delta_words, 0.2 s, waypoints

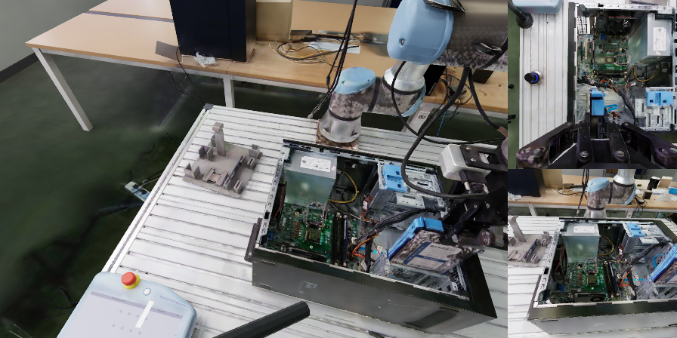R 324 393 210, -2 100 2, 25 -1 97, 27. Camera 674, 0 75 66, 100 0 0

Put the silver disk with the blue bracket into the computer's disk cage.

R down 34 near 3 tipaway 2 close 26
